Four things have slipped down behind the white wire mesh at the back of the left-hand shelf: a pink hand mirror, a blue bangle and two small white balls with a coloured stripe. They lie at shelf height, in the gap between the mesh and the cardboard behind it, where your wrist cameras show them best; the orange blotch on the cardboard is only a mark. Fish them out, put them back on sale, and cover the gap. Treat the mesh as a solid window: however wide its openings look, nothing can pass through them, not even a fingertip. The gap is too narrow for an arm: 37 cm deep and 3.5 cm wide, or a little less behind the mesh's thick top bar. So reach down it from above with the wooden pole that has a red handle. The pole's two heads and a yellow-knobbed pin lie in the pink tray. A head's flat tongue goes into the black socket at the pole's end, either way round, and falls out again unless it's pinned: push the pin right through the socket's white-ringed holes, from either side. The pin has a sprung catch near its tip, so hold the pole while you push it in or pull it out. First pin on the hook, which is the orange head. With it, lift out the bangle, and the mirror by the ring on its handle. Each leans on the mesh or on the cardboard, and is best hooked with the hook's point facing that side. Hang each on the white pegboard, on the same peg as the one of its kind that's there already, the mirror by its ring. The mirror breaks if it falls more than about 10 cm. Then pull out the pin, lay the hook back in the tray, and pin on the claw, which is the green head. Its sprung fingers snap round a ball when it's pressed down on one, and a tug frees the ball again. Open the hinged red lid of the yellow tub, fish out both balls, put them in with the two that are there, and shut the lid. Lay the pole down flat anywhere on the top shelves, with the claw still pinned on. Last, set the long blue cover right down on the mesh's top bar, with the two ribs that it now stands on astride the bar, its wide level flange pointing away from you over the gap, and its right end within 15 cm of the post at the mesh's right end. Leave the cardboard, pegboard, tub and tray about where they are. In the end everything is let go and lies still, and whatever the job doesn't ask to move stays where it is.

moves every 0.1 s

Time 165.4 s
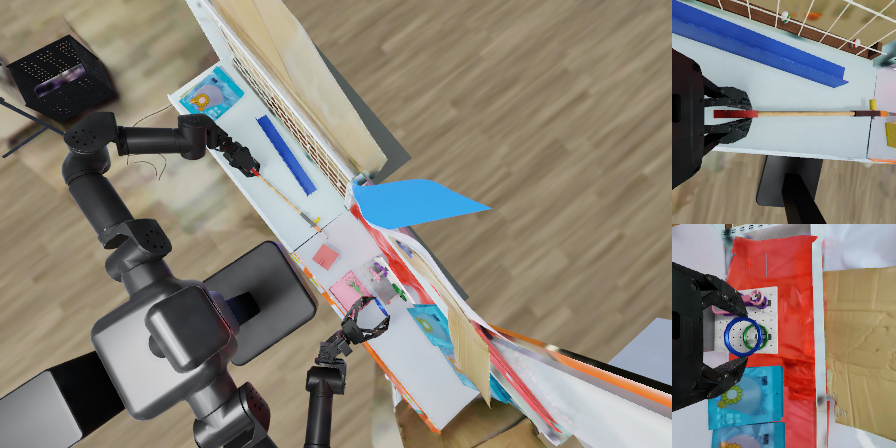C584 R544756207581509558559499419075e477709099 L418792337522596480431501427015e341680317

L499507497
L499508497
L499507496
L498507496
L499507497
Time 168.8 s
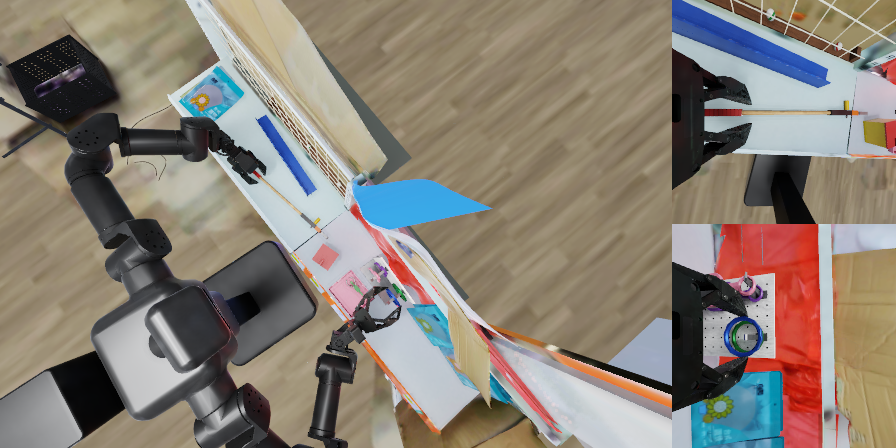C584 R555758215582509557558499418075e478717105 L425791330529592473432500427038e342682318

R503501502 L510499491498500497500
R502502501 L510499492498500497500
R501502501 L511499491497500497500
R501502501 L512499490497500497500
R501502501 L512499491497500497500
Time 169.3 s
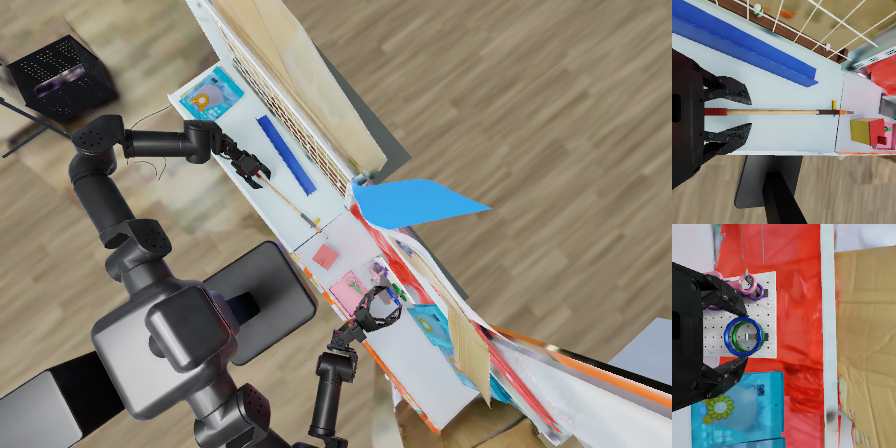C584 R556759215582510557557499418075e478717106 L429791325532589469432499427038e342684318

R501502501 L513498491497500496500
R500502501 L513498491497500496500
R500502501 L512499491498500496500
R500503501 L511499492498500497500
R500502501 L510499491497500497500
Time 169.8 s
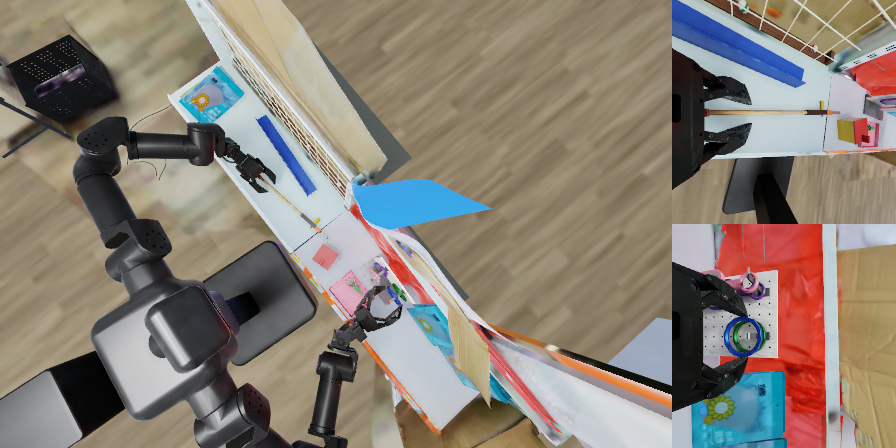C584 R556760215582509557557499418075e478718106 L435791320538585464431500427038e343687318

L512499491497500496500
L512500492497499497500
L511500491497499497500
L512499491497500496500
L511499491497500496500
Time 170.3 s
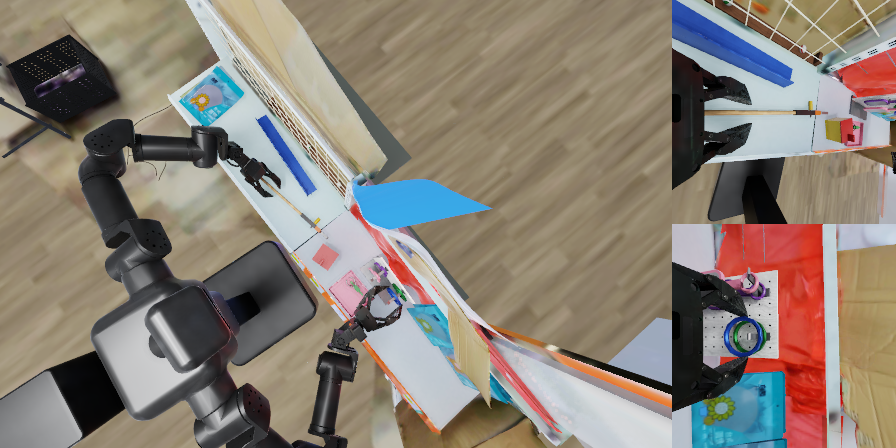C584 R556760215582509557557499418075e478718106 L440790315543581460432500427038e344690318

L511500491497500497500
L510500492498500497500
L511499492498500497500
L511499491497500497500
L512498491497500496500
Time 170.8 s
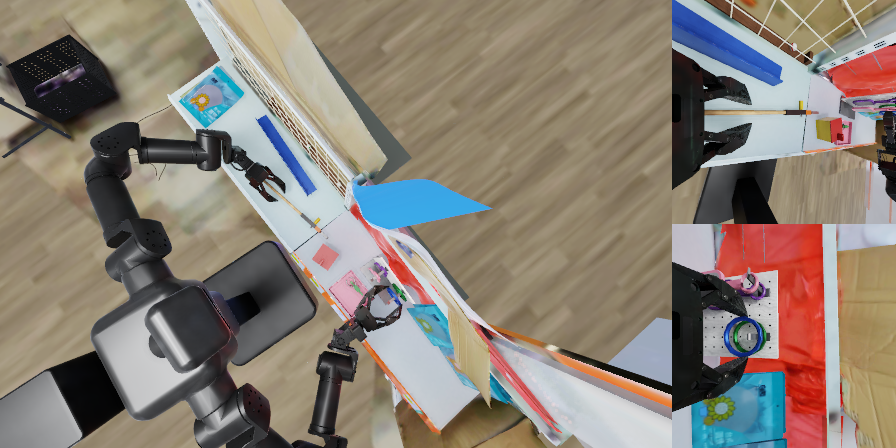C584 R556760215582509557557499418075e478718106 L446790310548576455431500427038e346694318

L512499491497500496500
L512499491497499497500
L512499491497499497500
L512499491498500496500
L511499492498500497500
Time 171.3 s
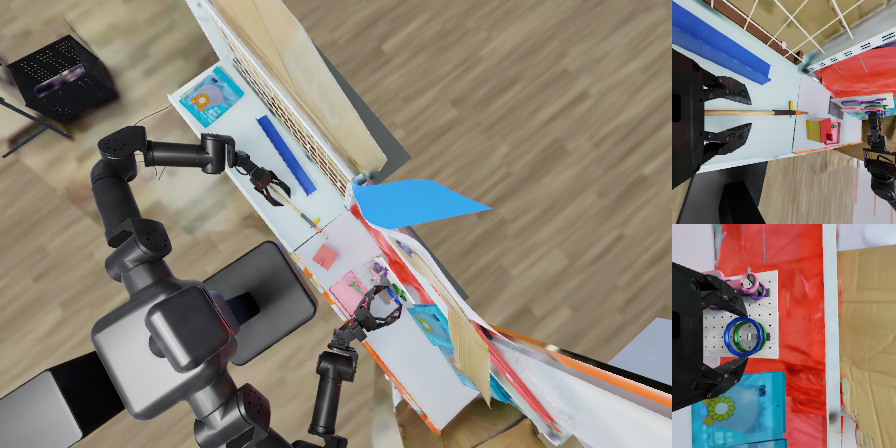C584 R556760215582509557557499418075e478718106 L452790304552570452432500427038e347699318

L510499492497500497500
L511499492497500497500
L511500491497500497500
L512499491497500496500e501514496
L512499491497500496500e501514495
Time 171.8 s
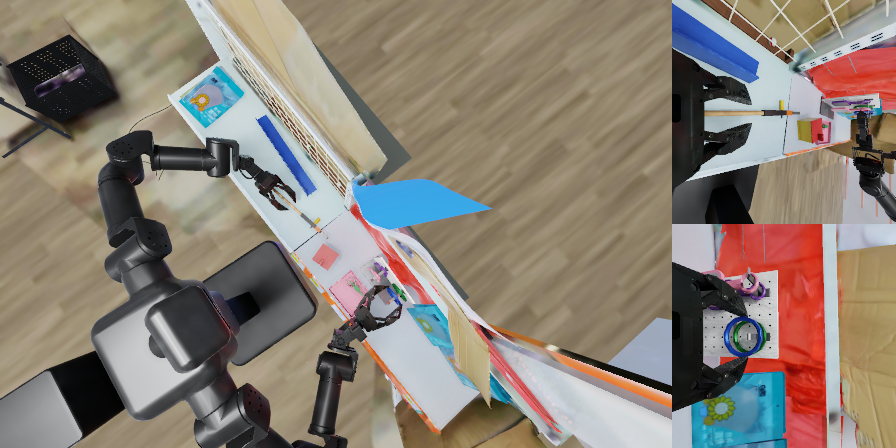C584 R556760215582509557557499418075e478718106 L457790300555565448431501427038e348703317

L511500491497499497500
L511499491497500497500
L510498492498500497500
L509499493498500497500
L509499494498500497500
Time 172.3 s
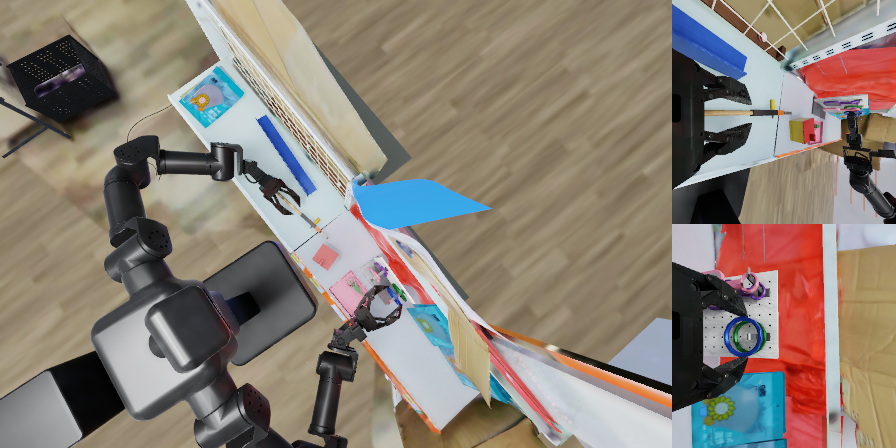C584 R556760215582509557557499418075e478718106 L462790295559559445432501427038e350709315

L508500494498500498500
L507500494498500498500
L507499495
L506500496499500498500
L505499496
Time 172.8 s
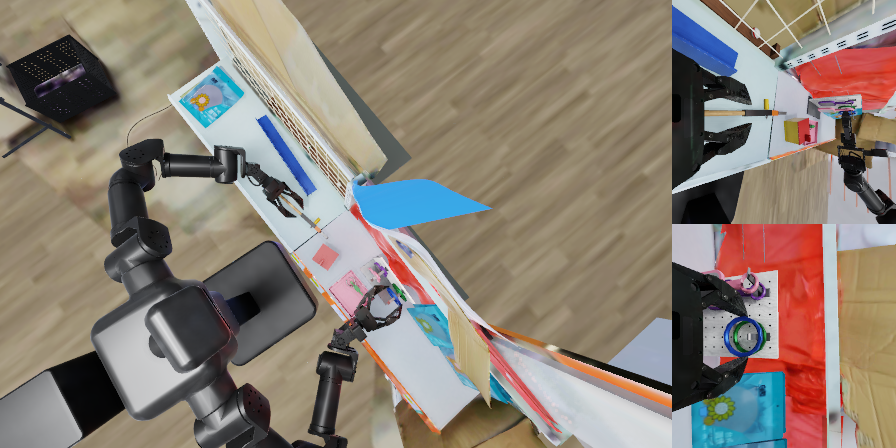C584 R556760215582509557557499418075e478718106 L465790292561555443432501427038e351712314

L504500497499499499500
L504500497499500499500
L504500496498500499500
L504500497
L504500497499500499500
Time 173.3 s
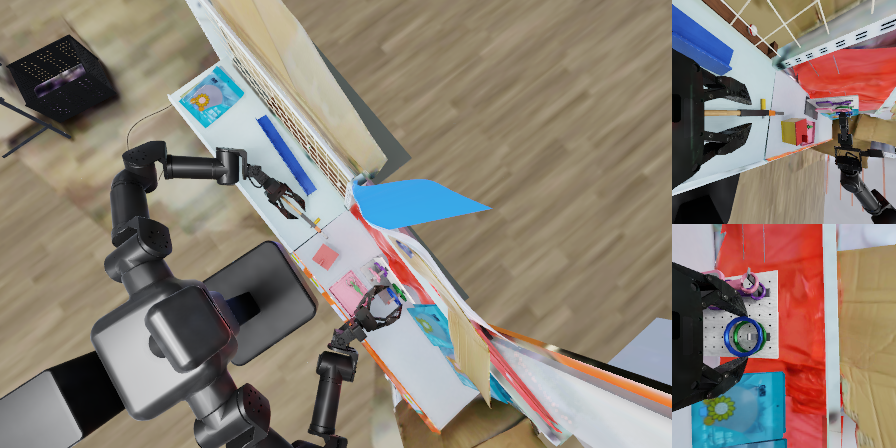C584 R556760215582509557557499418075e478718106 L467790290562553442432500427038e352714313

L504499497
L504499497499500498500
L505499497e501507496
L504501498
L504499498499500499500
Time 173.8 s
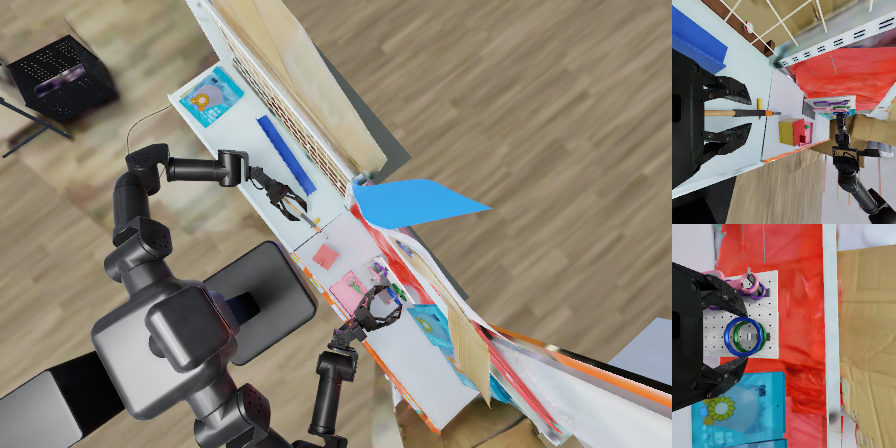C584 R556760215582509557557499418075e478718106 L469790289563551441432500427038e353717312

L504499497
L503500499
hold
hold
hold
hold
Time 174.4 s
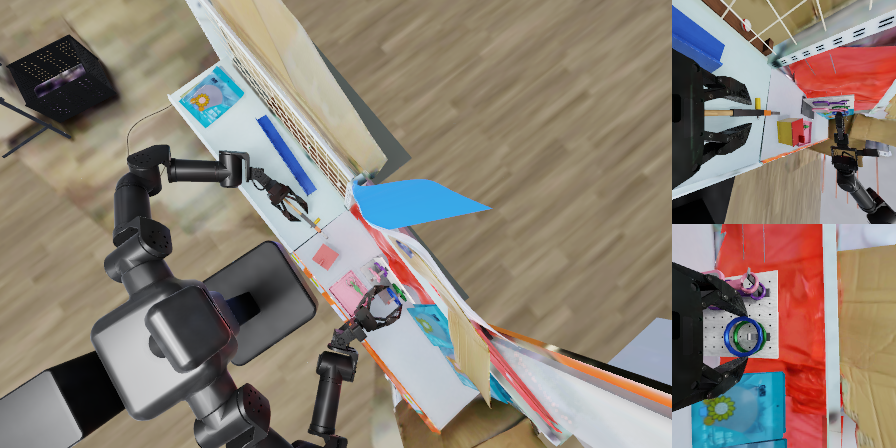C584 R556760215582509557557499418075e478718106 L470790288563550441432500427038e353717312

R500500500500500500520 L501505501500500499489
R500500500500500500520 L502511501500500499489
R500500500500500500517 L500509500499500500491
R500500500500500500509 L500507499
L500508500
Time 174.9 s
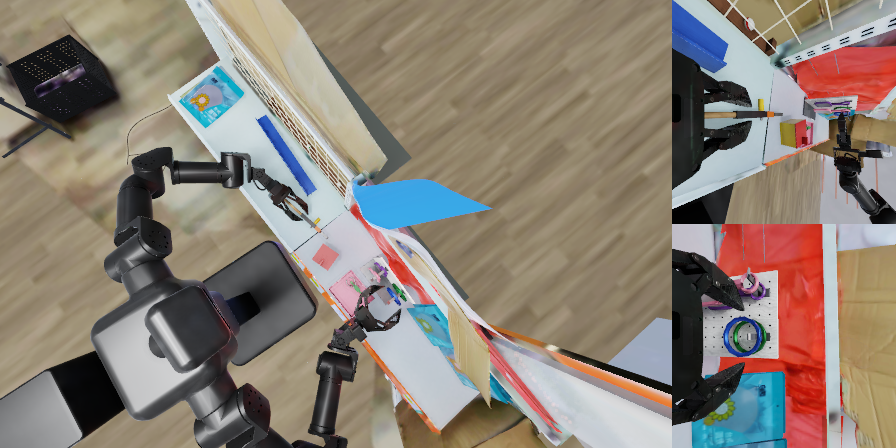C584 R556760215582509557557499418095e478718106 L470794289564549441432501427028e355720311

R495500497 L500507499
R490500493 L500505499
R487502490 L500503499
R487503490 L500503499
R487503491 L500503500
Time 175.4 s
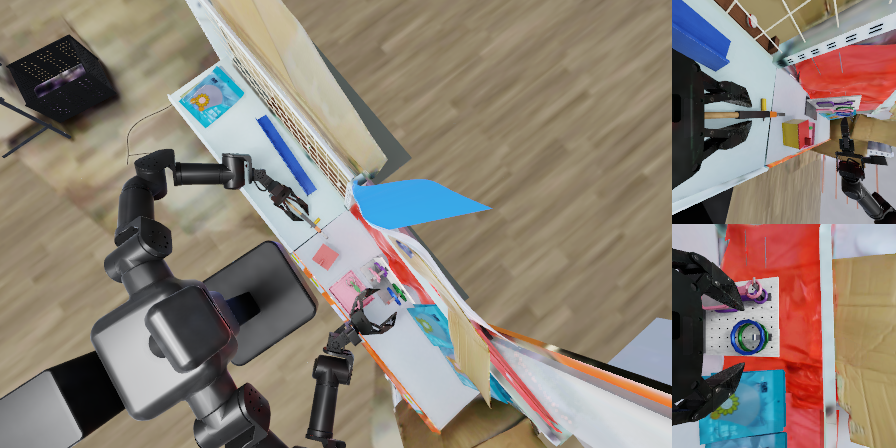C584 R551760212582509557557499418095e477716104 L470796289564549441432500427028e356722310

R487502492 L500502499
R486502494 L500501499
R485502494 L500501499
R485502494 L499502500
R489502496
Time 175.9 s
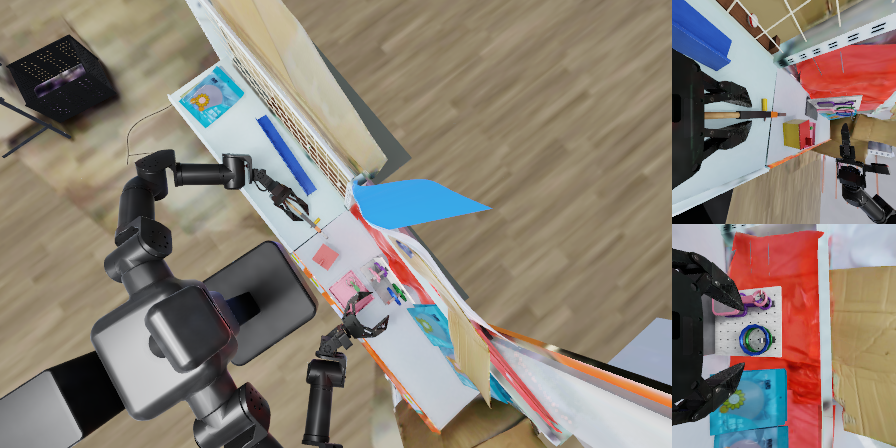C584 R545760210582509557557499418095e476714102 L470796289564549441432501427028e356722310

R490501502 L500501499500500500471
R489500506 L500500498500500500471
R488500509 L499500499500500500480
R488500509 L499500499500500500484
R488499509 L499500499500500500484
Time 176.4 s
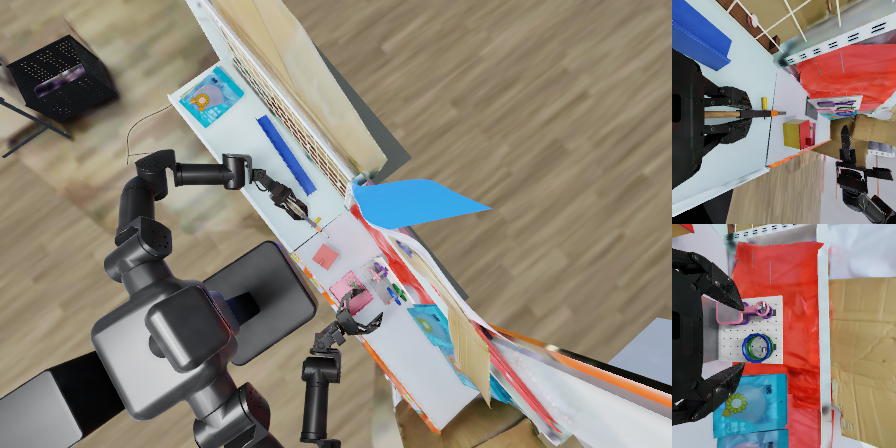C584 R540760213582509557557498418095e475716102 L470796289564549441432501427016e356722310

R488499509e493510502 L499500499500500500484
R489499511e493511503
R490500510
R491499511
R491499511
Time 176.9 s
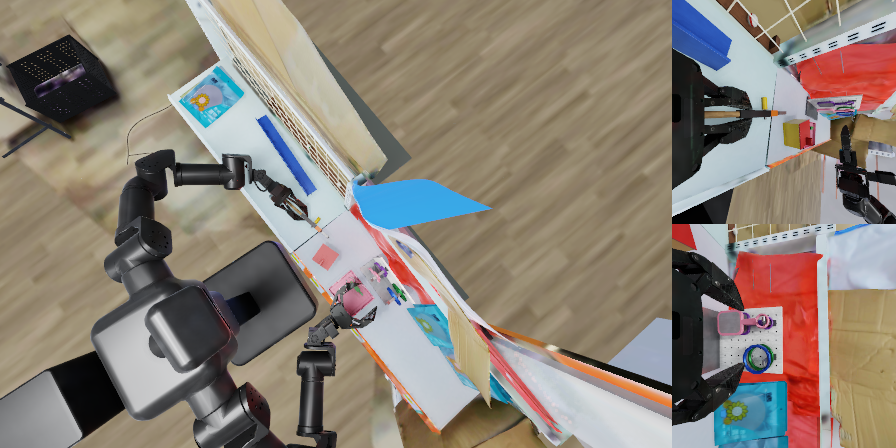C584 R535759218582509557557498418095e473720104 L470796288564549441432501427016e356722310

R490499512
R490499512
R490498512
R493498509
R493499509
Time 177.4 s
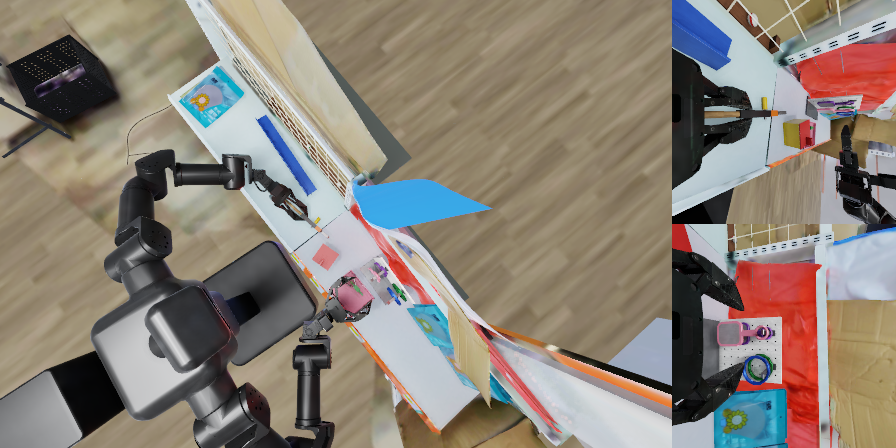C584 R530759224582509557558499418095e472725107 L470797288564549441432501427016e356722310

R492499510
R490499511
R490498511
R490498512
R490498512e492512508
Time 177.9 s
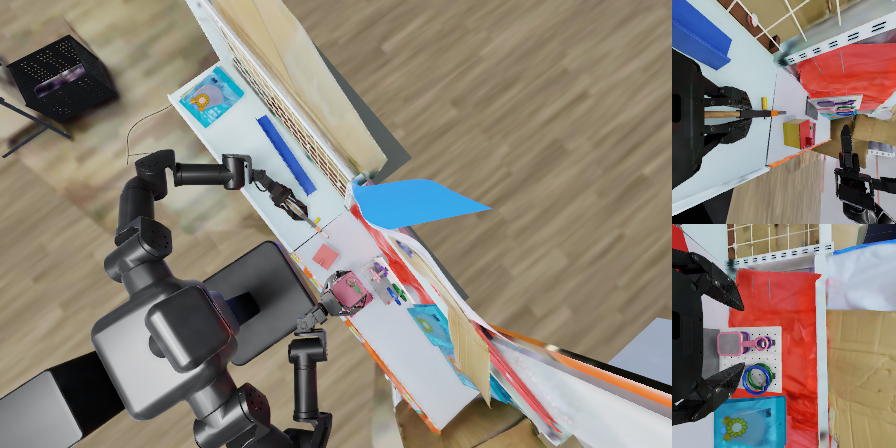C584 R526758230582509557558498418095e471729110 L470797288564549441432501427016e356722310

R490499512e491512508
R493500508
R493499508499499502460 L500496500
R491499509498498504460 L500491500
R490498511498497504460 L501488501
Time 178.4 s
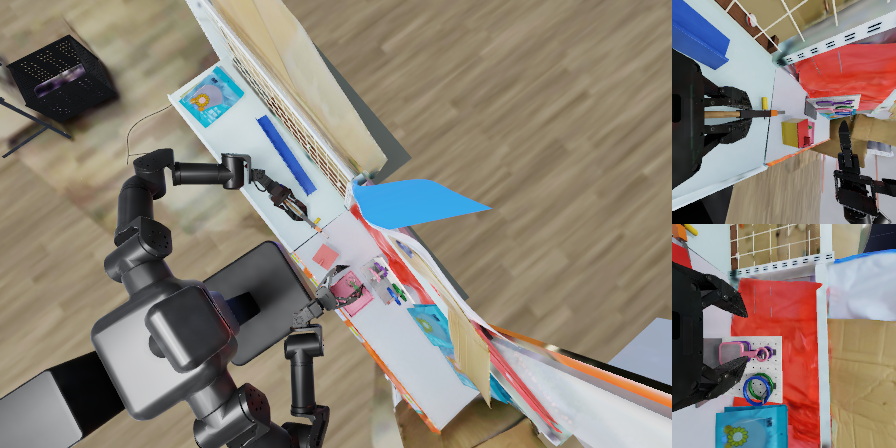C584 R521758235580513559559499419067e469732113 L470795288564549441432500427016e355721310

R490498511498497504460 L501487501
R489498511498497504475 L501487501
R489497512498497504485 L501487502
R493498509498497503494 L501491502
R493497508499497503500 L502493502502500498490
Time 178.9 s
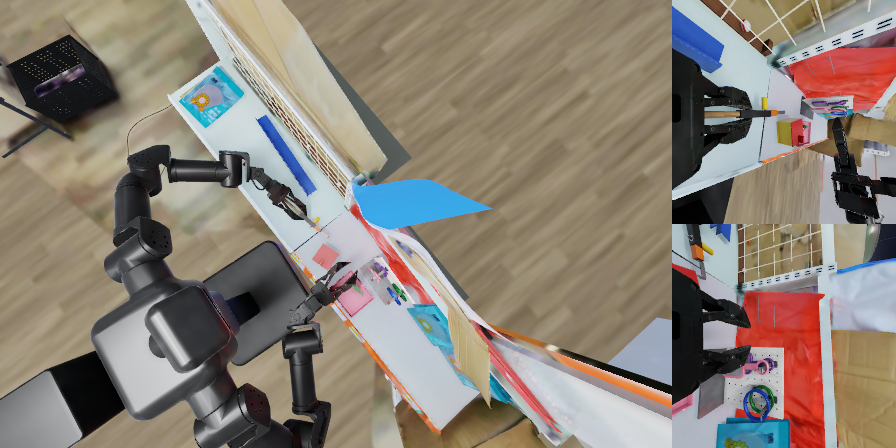C584 R516758240575521562564500423035e471732115 L470789288564549441432501427016e353717312

R492499509498497503500 L502494501504500497490
R491498511497497503500 L501494501505500497490
R490497512498497504500 L500494500504500496490
R490496512498497504500e499505507 L500494501504500496490
R491497511498497504500e499506507 L500495501504500497490
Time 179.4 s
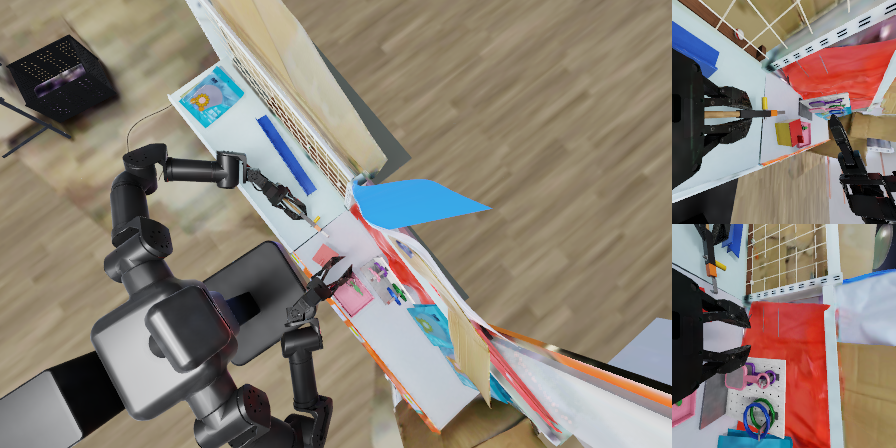C584 R511758245570529565568501427035e473733118 L470787288567550445432511427016e351715313

R494496508499498503500 L501495501503500497490
R493497508499498502500 L501495501504500497490
R492498510498497503500 L500495501504500497490
R490498511498497504500 L500494500504500496490e494498498
R492495511498497503500 L500495501505499496490
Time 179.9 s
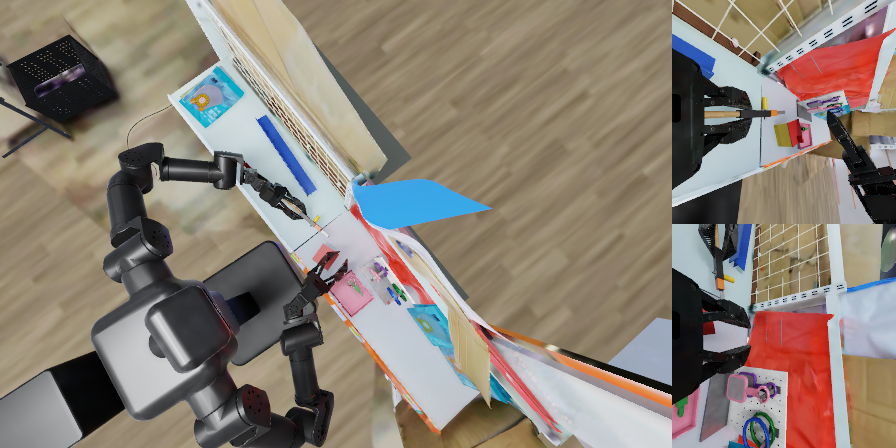C584 R507758250564536568572503430035e474735121 L470785289570549449434520428016e349713313

R491496512498497504500 L501494500504499496490
R492496511498497504500 L500494500504500496490
R494496509499498502500 L500496501503500497490
R495496508499498502500 L500496501503500498490
R492498510498497503500 L501495501504500497490
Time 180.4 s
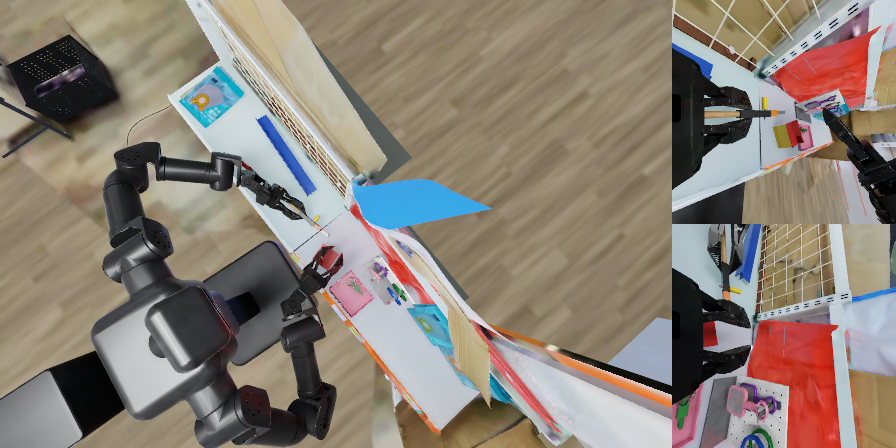C584 R502757255558542569575505434035e476736127 L471782289574548452436528429016e347711313

R492496511498497503500 L501494501505500496490
R491496511498497504500 L501494501505500496490
R492497511497497504500e500507516 L501494501504500496490
R493497512498497503500e499507517 L501494501504500496490
R495496509499498502500 L500496501504500497490
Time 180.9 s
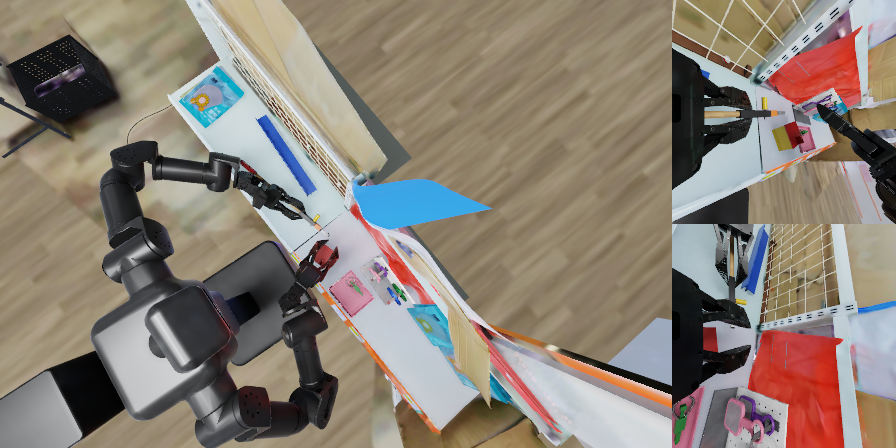C584 R497756260551549571578507438035e477738134 L471780289577546456438538431016e346709313

R494498508498498503500 L500495500504500497490
R493498510498498503500 L501494501504500497490
R492497512498497503500 L501494501504500497490
R491498511498497504500 L501494501504500496490
R492497511498497504500 L500494500504500496490
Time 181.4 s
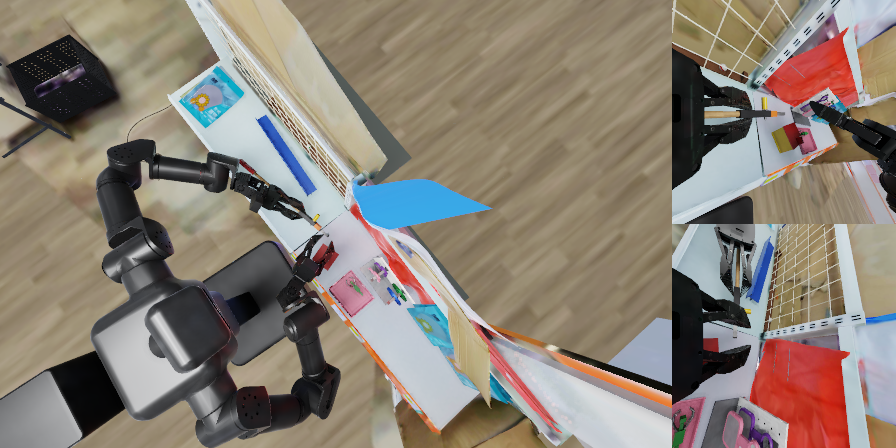C584 R493756265544555571581510442035e479739141 L471777289580544459441546434016e345707314

R492497511497497503500 L500494501505500496490
R495496509498498502500 L501495501504500497490
R494496510499498503500 L501496500503500497490
R493499510498497503500 L501495501504500497490
R492498511498497503500 L500494501504500497490
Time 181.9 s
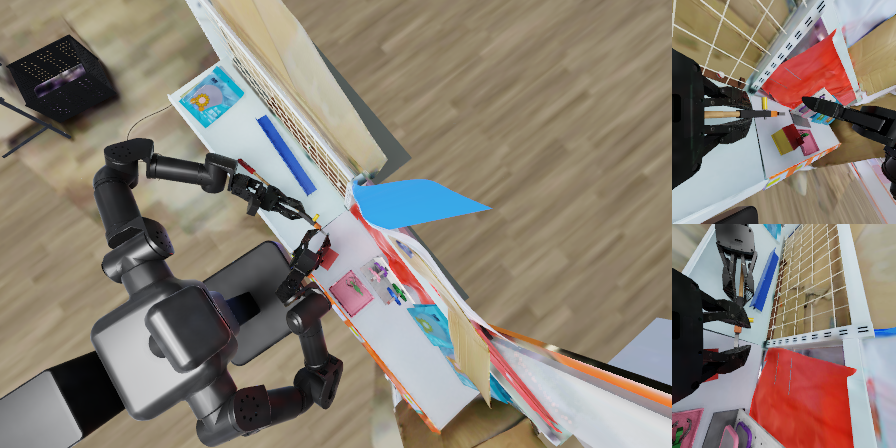C584 R489756270537560571583513446035e481739148 L471775289582543462443553437016e344705314

R492498510498497503500e499502518 L501494501504499496490
R491498510498497503500 L501495500504500496490
R493498509498498503500 L500496500504500497490
R494498508498498503500 L501496501503500498490
R496498506 L500497501502500499490
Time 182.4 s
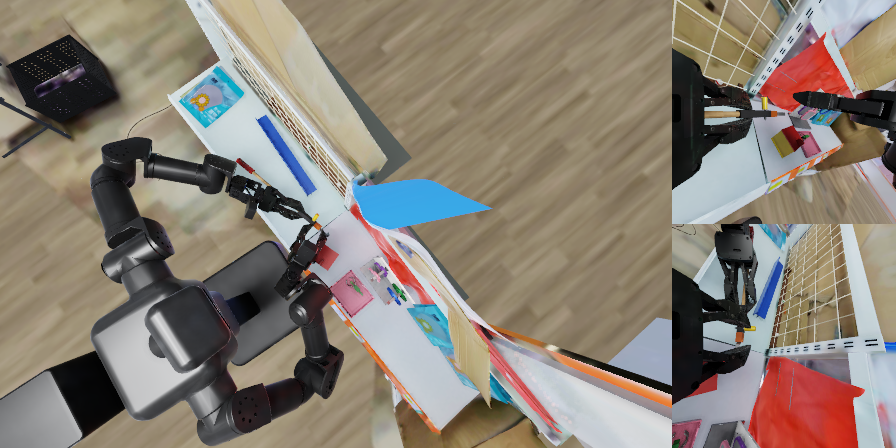C584 R485755275530565570585516449035e481739156 L471773289585540465447560440016e343703314

R498500506499499501500 L501496502503500498490
R497503506 L501496501503500497490
R498504506499499501500 L501496501503500498490
R497504505 L500497501502500498490
R498503504499499501500 L501497501502499498490
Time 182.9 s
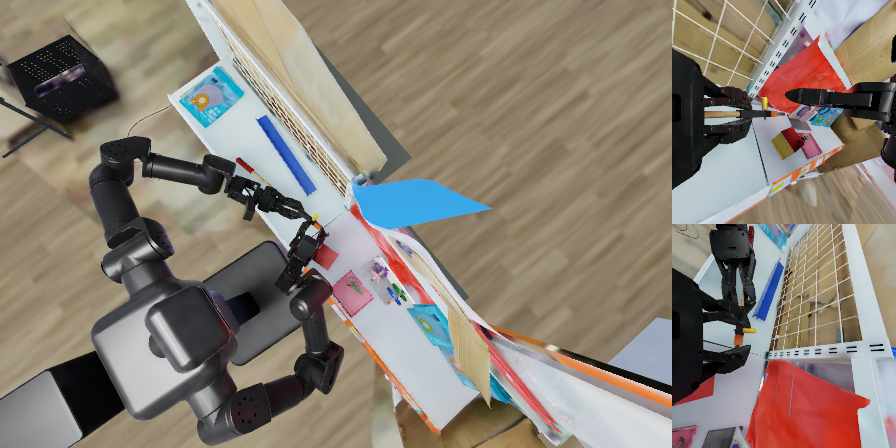C584 R484756277528566569585516450035e481739159 L471772289586538467450565443016e343702315

R498503504e506495502 L501498501502499499490
R498502504500499501500e507494502 L500497500502500499490
R499503503 L501497501502500498490
R499503503499499501500 L501498501502500498490
R499503504 L501498501502500498490
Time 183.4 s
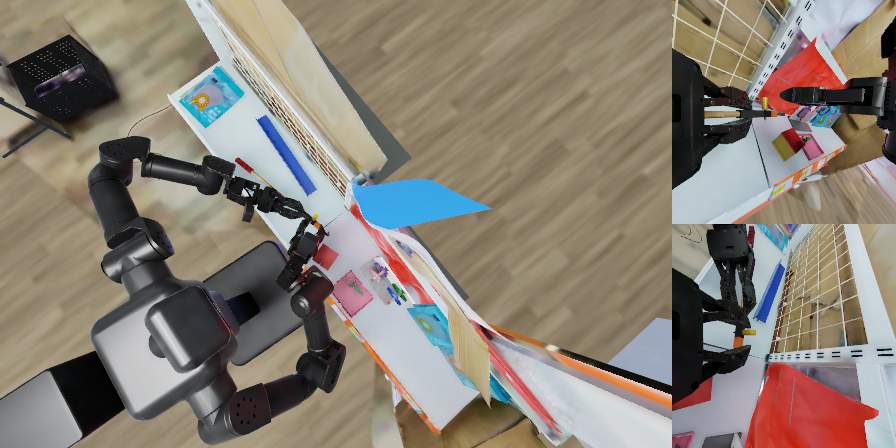C584 R483757280526567569585518451035e483737160 L471771289587537469452568444016e343701315

R498502504 L501497501
R498503504499499501500 L501497500502500499490
R498503504e505495504 L501497501503500498490
R498502504 L500497501502500498490
R499503503499499500500 L500498501502500498490
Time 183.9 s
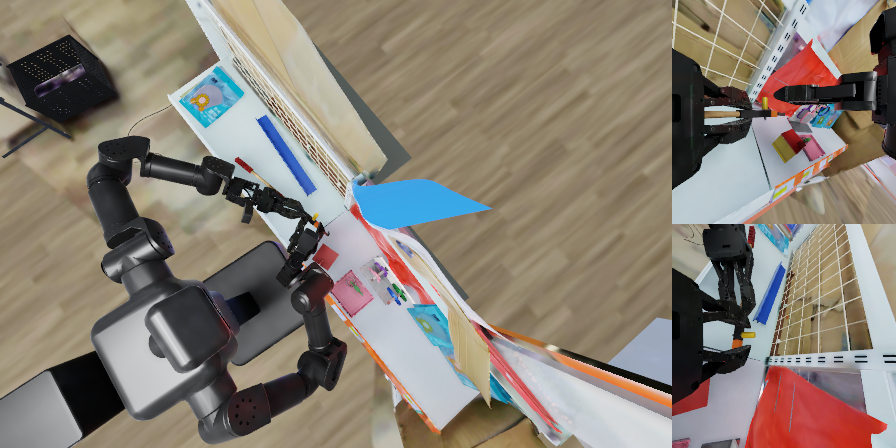C584 R482758282525568569586518452035e484737162 L471770289588536470453570446016e342700315

R500502502
hold
hold
R498501499
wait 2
R499505503
R498510507
